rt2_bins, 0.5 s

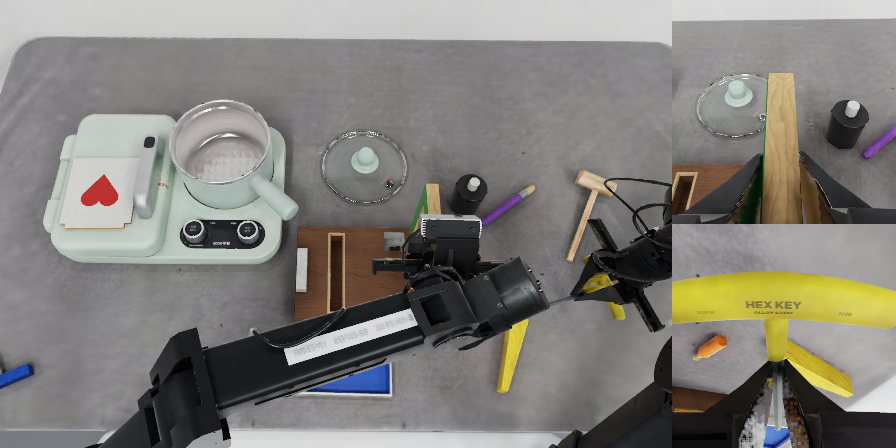R 268 -372 86, -11 42 -90, -95 -31 -3, 6. L 318 -135 193, 86 0 -51, 0 -100 0, 18. Camera 8 12 849, 44 -2 -90, 1 -100 3

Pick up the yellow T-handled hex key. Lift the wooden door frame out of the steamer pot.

0 100 101 107 127 127 151 255 128 128 128 128 128 128 255
